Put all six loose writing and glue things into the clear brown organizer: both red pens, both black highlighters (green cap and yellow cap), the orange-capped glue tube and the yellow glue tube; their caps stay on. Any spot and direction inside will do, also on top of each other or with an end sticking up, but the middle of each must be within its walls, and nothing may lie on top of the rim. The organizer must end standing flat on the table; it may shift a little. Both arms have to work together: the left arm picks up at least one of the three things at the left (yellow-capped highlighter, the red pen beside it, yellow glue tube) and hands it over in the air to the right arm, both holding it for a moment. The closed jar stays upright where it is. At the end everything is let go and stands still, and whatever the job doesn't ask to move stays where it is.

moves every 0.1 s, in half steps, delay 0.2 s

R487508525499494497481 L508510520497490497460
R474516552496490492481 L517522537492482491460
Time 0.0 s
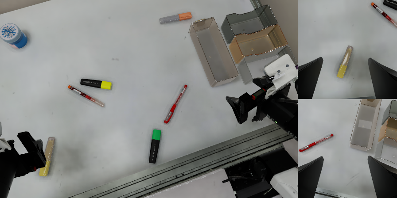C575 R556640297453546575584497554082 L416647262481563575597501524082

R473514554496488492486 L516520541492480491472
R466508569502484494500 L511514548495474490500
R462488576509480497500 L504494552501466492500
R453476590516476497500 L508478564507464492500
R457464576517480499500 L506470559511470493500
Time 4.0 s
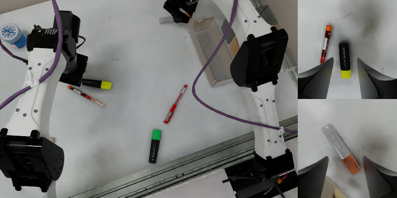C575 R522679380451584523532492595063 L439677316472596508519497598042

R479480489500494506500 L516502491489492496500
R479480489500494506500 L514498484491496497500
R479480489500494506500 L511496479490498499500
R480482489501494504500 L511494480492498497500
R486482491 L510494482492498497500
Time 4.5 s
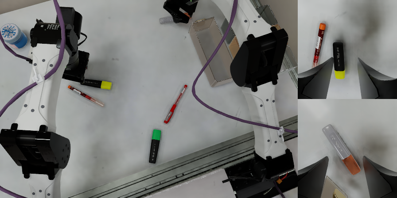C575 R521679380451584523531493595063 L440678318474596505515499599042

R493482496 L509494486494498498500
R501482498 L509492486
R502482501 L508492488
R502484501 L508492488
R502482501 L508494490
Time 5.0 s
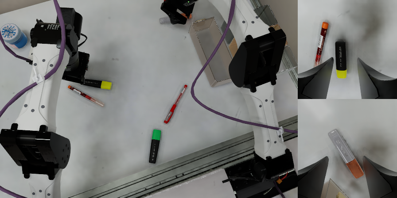C575 R519679379449584521529494595063 L440678317474597503514500599042

R501482503 L508494490
R501482503 L508492490
R501482503 L508492490
R501482503 L510492491
R501482503 L510494491
R501482503 L508494490
R501482503 L508496488
R501482503 L508496488
R501482503 L508496488
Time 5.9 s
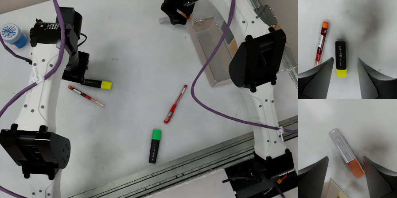C575 R519679379449584521529494595063 L440678317474597504514500599042

R501482503 L508496488
R501482503 L508498488
R501482503 L508498488
R501482503 L508498488
R501482503 L508496488
R501482503 L508496488
R496504499 L514516484
R489526494504498501500 L517536480496502499500
R489536494 L518546479
R485528506508498503500 L518522496
R484510518513498506500 L516500510511500497500
R486516516509498503500 L516508508507502498500
R490526511508498503500 L517516506
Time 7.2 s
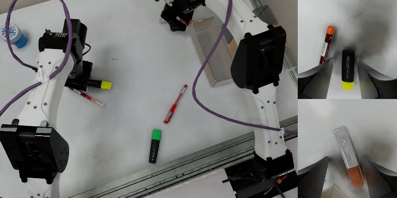C575 R519685376450584518528496596063 L441687313474597499514505599042

R492536510 L517524506
R494546506 L518532504
R496554505 L518540504
R499564502 L518548504
R502574501497502495500 L520556504
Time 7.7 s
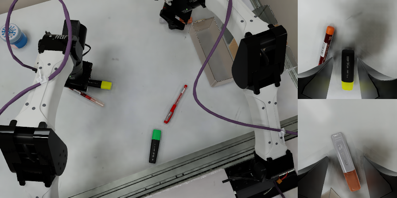C575 R517685378446582521527493596063 L441687313474597501514503599042

R503562497496502492500 L520546504
R506550496494502492500 L518536504
R507550492493502489460 L518536504498500499460
R508550494495502490460 L517536499496500499460
R508550494495502490460 L515536492494500500472
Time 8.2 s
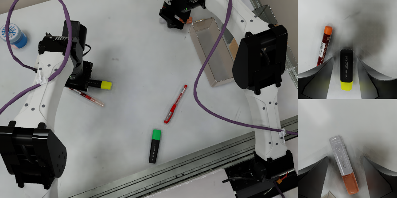C575 R516684379445580523527491596058 L441687314474597503515500599036

R510548495494502492475 L514536490492500499478
R510548495494502492477 L514536490492500499478
R510548495494502492478 L514536490492500499478
R510548495494504492478 L514536490492500499490
R510548495494504492490 L514536490492500499490
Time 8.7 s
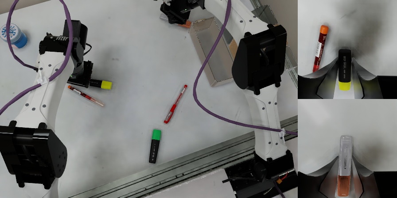C575 R516685379445580523527491596023 L441687315474596505515499599023

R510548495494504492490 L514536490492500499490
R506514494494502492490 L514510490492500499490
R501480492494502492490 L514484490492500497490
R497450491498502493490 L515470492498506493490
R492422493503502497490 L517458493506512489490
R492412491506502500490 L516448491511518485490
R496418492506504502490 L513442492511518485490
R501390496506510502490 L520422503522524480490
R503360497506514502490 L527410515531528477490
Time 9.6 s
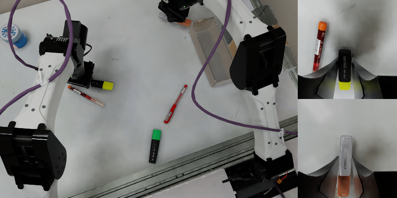C575 R514680376447582520525493596023 L444686312479598505520499598023

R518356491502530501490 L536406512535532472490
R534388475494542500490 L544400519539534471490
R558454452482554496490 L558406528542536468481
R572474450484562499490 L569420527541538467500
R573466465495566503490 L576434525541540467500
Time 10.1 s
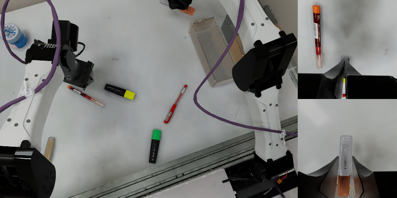C575 R516662375448581527536492593023 L448677314493598521531483593000

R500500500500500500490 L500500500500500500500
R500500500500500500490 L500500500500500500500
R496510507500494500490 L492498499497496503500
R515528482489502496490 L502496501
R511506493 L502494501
